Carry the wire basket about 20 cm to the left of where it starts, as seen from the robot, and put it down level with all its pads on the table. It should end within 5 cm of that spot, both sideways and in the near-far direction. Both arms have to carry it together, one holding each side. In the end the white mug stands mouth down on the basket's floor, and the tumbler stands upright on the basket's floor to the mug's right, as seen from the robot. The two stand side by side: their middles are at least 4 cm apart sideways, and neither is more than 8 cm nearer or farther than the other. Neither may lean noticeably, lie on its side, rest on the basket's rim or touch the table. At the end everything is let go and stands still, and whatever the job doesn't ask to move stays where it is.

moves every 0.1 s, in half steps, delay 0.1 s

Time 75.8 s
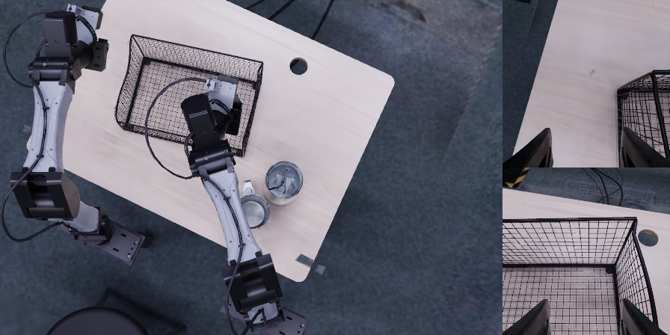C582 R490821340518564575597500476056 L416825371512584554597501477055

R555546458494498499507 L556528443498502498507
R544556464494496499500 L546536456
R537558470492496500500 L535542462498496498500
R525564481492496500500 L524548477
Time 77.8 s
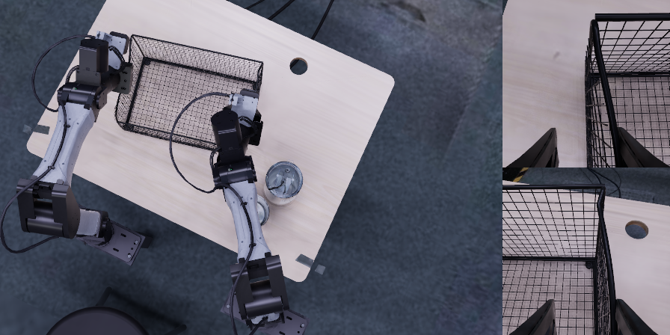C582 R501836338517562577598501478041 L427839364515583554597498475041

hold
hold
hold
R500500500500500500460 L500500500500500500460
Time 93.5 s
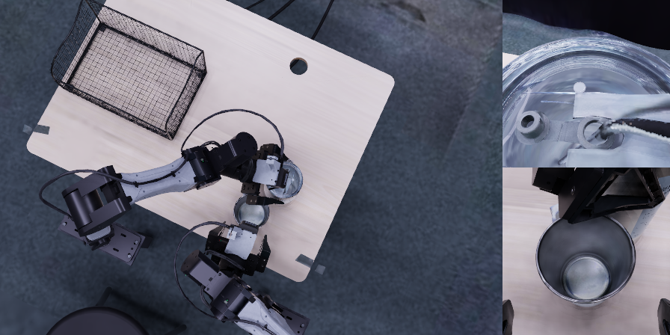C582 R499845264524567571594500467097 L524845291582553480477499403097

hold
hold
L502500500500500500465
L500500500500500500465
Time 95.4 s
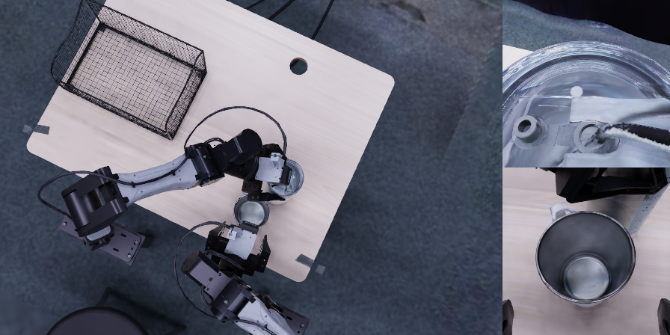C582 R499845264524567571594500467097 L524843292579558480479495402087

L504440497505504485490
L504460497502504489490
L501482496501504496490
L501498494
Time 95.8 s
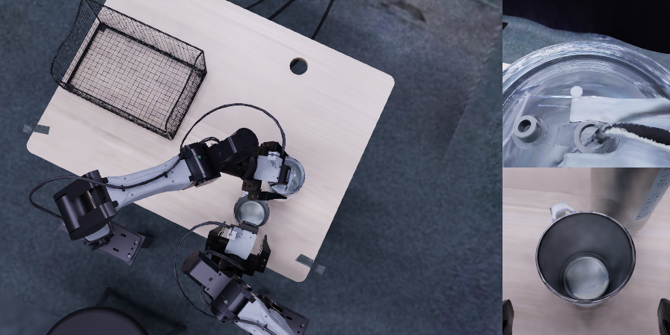C582 R499845264524567571594500467097 L525835292582553481478499402087

hold
hold
hold
hold
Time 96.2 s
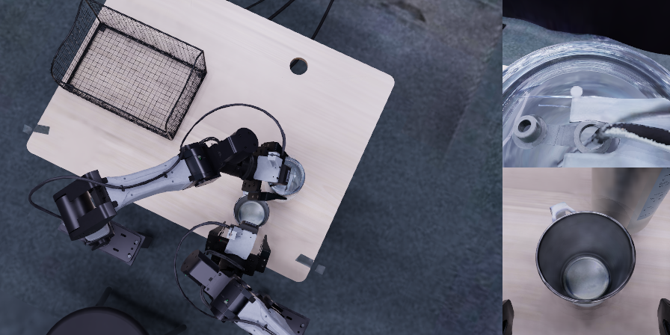C582 R499845264524567571594500467097 L525835292582553481478499403087

hold
L499478506502498498490
L501454512503498495490
L488436531503492493490
L477426548504486491490
L472440553505486493490
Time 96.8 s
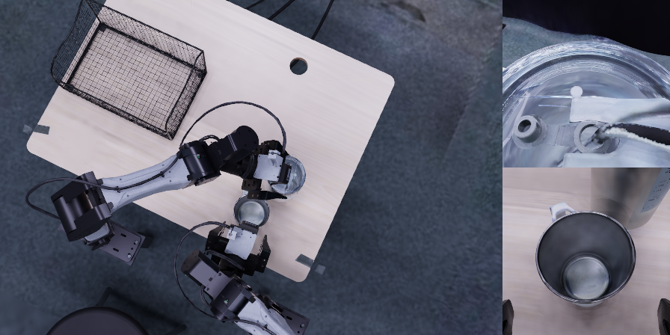C582 R499845264524567571594500467097 L524829293583553481478499402087

L468448560503482495490
L462456561504482497490
L457452566504480497490
L470460551503484495490
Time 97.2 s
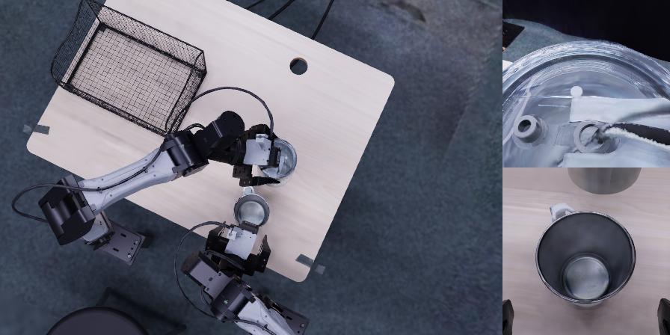C582 R499845264524567571594500467097 L519821301585552489487500401087

L468456550505484495490
L460460551504482497490
L448456562502478498490
L464462551503484495490
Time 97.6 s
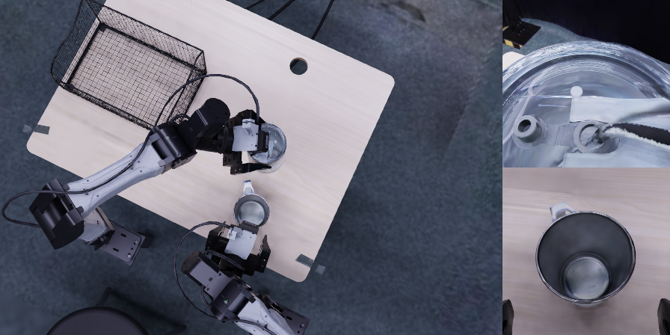C582 R499845264524567571594500467097 L513815309586551496495501400087

L461460547504484497490
L453464547502482500490
L440460556502478500490
L458464546504484497490
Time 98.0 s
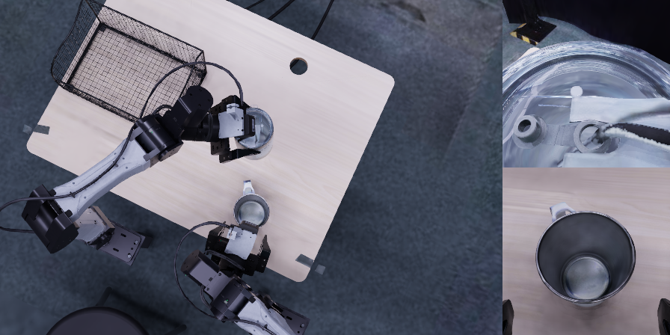C582 R499845264524567571594500467097 L506809316586551504504501400087

L456464544504484497490
L448468546502482500490
L435468552500478500490
L453470540504484497490
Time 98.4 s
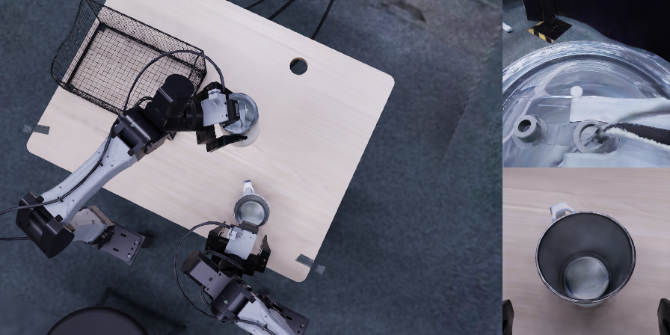C582 R499845264524567571594500467097 L498804323585550512514501401087

L453470539504484497490
L445474540500482500490
L431472551500478500490
L451476539502484500490
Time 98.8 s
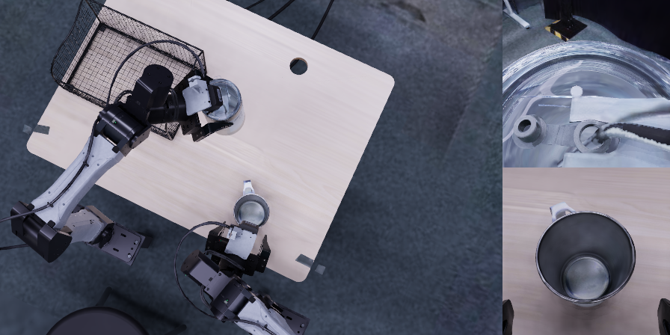C582 R499845264524567571594500467097 L489799329584550521524500403087

L451476537504484499490
L442482537500484500490
L426482548500478502490
L447484538502484502490
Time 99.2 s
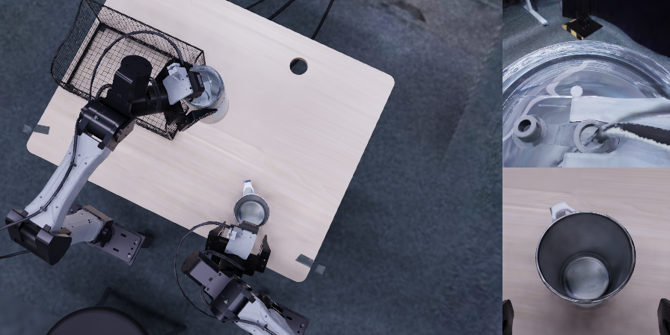C582 R499845264524567571594500467097 L480795335582550529533500406087

L448486533502484500490
L440492535500482500490
L424496545496476503490
L446496534498484502490
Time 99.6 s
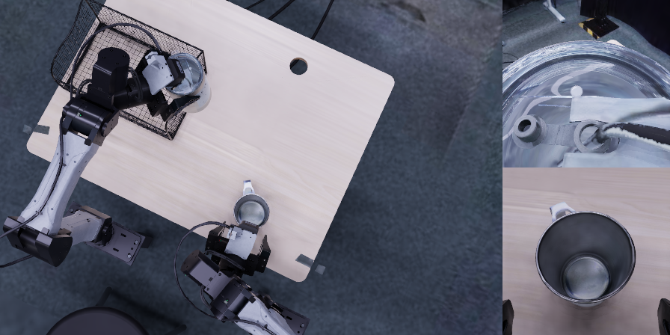C582 R499845264524567571594500467097 L470793341578550537543500410087

L446504534500484500490
L440514535498482500490
L423524543495476503490
L425548540493476504490
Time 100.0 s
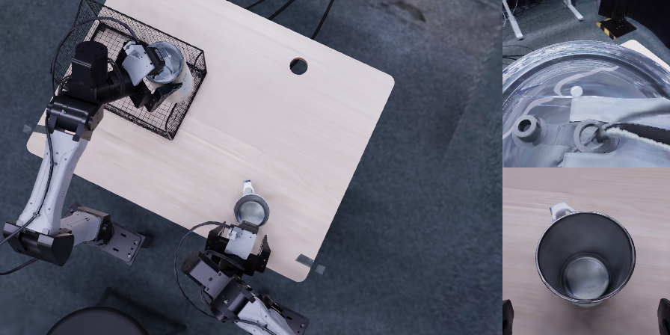C582 R499845264524567571594500467097 L460791347574550545552501415087

L432568535489478504490
L437586532486480503490
L457572521488486502490
L468580515490488502490
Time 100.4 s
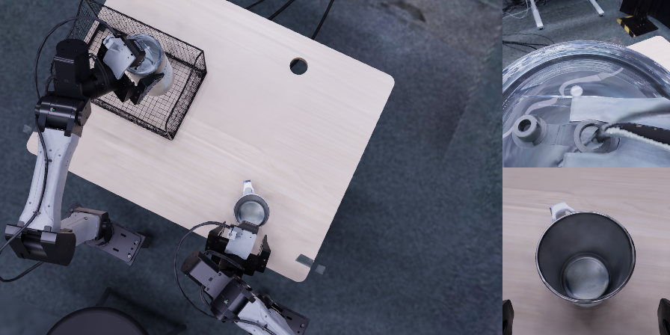C582 R499845264524567571594500467097 L450797353567552553562499422087

L478592513490488502490
L474612514486484503490
L475596509484484503490
R509512506500502498500 L481598506486482503490
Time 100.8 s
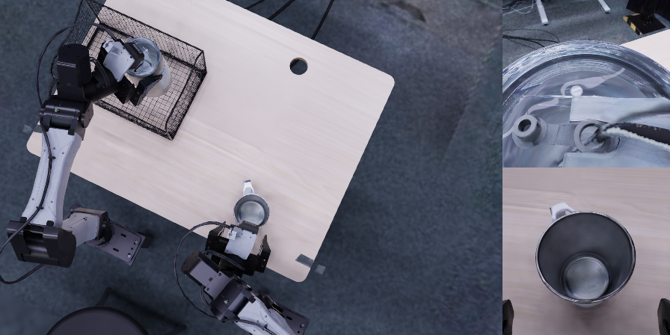C582 R499845264524567571594500467097 L448807354566552554564499423087

R517524513497506496500 L485600507490482502490
R526538517495506495500 L488618501488480502490
R520536508492502493500 L489600496486484503490
R513540512490494492500 L491598496486484503490
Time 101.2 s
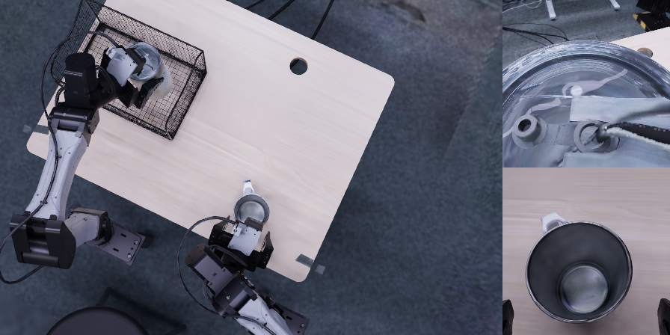C582 R502847267528565571592502462097 L446819356562552558569499427087

R505542522491492496500 L496598499492484502490
R505540513489492494500 L495590495492486502490
R504544511486490493500 L491594494486486503490
R504542518491490496500 L490588500490488502490
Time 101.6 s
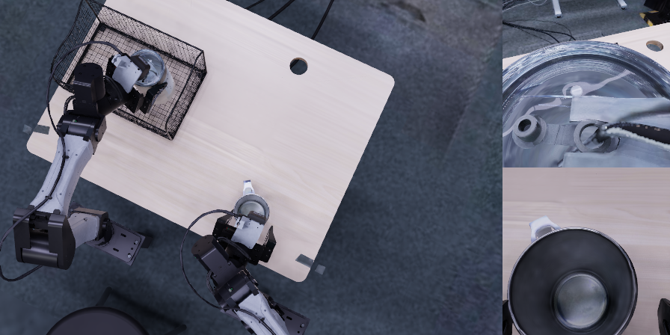C582 R503850271529565571592502461097 L447828356560551561571500430087

R504542520491490496500 L490582502492488502490
R503542516489488496500 L491590498486490503490
R499536515491488498500 L491584496484492503490
R495530515491486498500 L493572497488492502490
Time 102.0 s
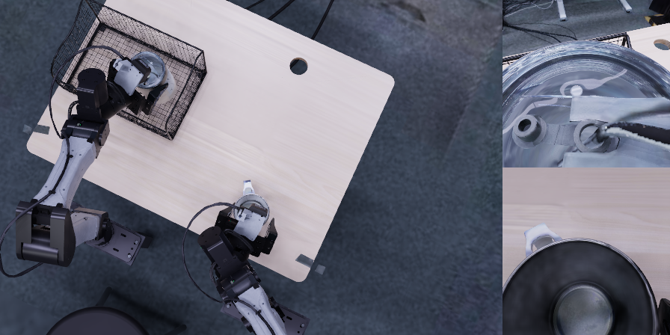C582 R504854276528564571592502462097 L446833357560549564573501431087

R493526508491488498500 L493560495489492504490
R494522499491490498500 L492556493487492505490
R495518495494492499500 L492554493486492503490
R497514495496494501500 L491554494486494503490
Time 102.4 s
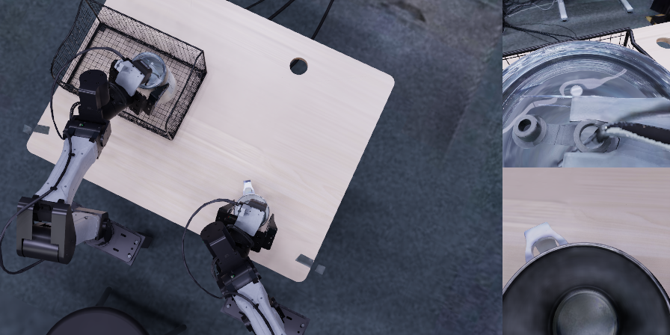C582 R504856278527565571593500464097 L447834357559548565573502432087

R497514495496494501500 L491554494486494503490
R497512496496494501500 L492546493488494502490
R498508498496496501465 L493524497494494501514
R498504498498498500465 L498506500498498500512
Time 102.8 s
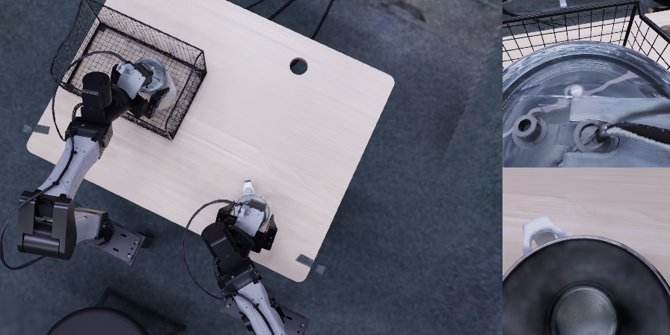C582 R504857277526566570594499466090 L446841356557552563574499433087

R498504498498498500481 L500500502500500500510
R498504498498498500481 L500504498
R498504498498498500481 L500504498
L500504498
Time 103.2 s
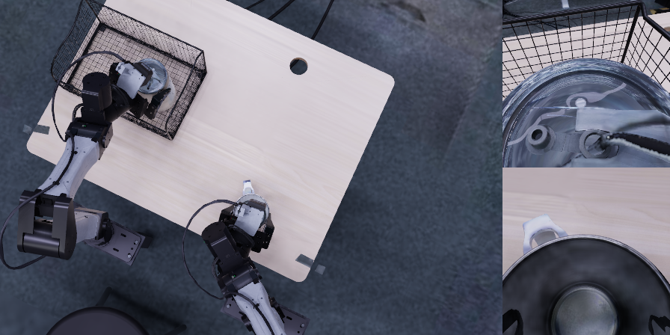C582 R504857277525566570594499467083 L446840357557551564575499434097

R498494500500500502490 L495498495
R498484502 L490492492500500502500
R496468503 L483476487
R495452507505500503490 L477462480506500501500
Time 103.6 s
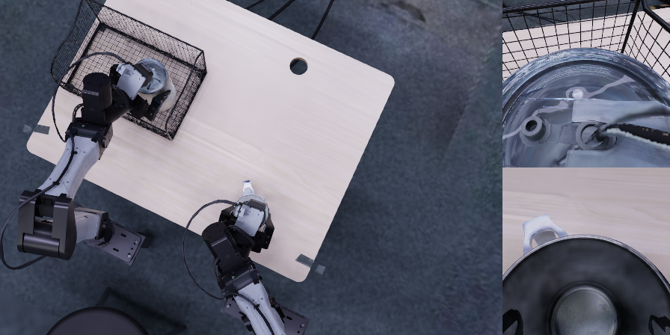C582 R504857277525567570594499467083 L445841355557554562575498434097

R491426516509500504490 L468450472508500500500
R489400525514502507490 L459444470510500500500
R487402535518506517490 L460444464510500498500
R488422539518508525490 L463446459507502496500
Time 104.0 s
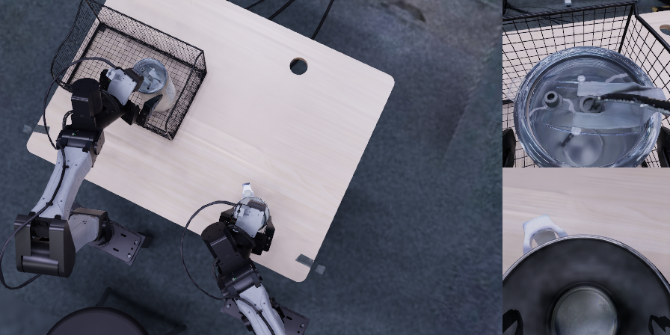C582 R503852276524569568595499468083 L440835351555553564577498436097

R482446541515510534490 L480462453498502488500
R473452547517508541490 L496474454490502482500
R463448557522508548490 L509480453484498473500
R459448560523508552490 L511486455476494464500
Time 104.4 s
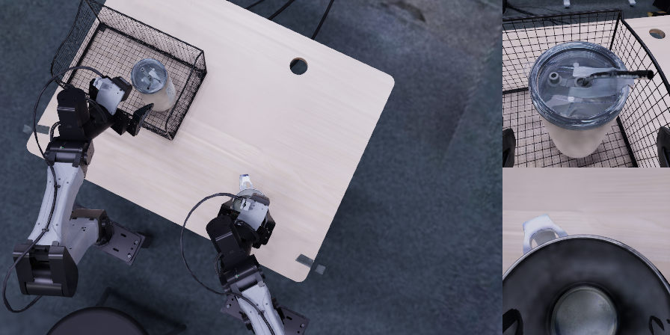C582 R501848281516569571593514466083 L437830343557552563577493436097

R459450558521506553490 L511490453471490459500
R459448558520506555490 L512500450466488456500
R459446560520504555490 L512504449464486456500
R457442560520504557490 L512504449462486457500
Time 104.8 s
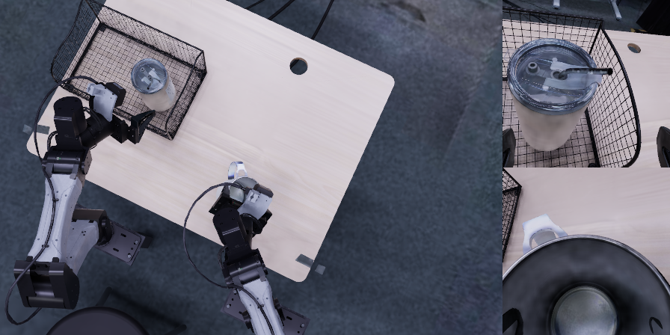C582 R497846288501565576585539465083 L439826337563549561577472442097

R459440560520504557490 L512504450462486455500
R459438558518502557490 L512504450462488455500
R461438557518502557490 L512506450460488455500
R463436557518502557490 L512504452460488455500
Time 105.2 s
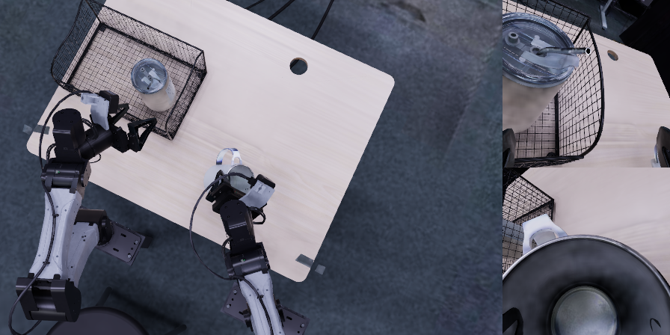C582 R492842295487558581572562467083 L441825330568545558572449454097

R463434557516500558490 L512504452460488455500
R464436554514500558490 L512506452460488455500
R464432554514498558490 L511508453458490456500
R466430554516498558490 L511510455458490456500
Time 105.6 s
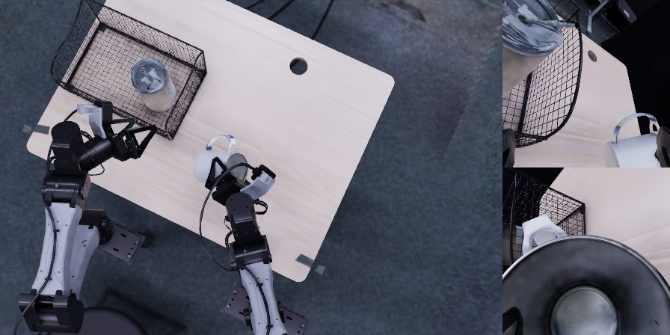C582 R488839302474547584552580472083 L443823323573539556562428468097

R466428552514496558490 L511510457458492456500
R466430552512496559490 L511510457458492454500
R466432550512494559490 L514508458458492456500
R466430550512494559490 L516512460458494456500
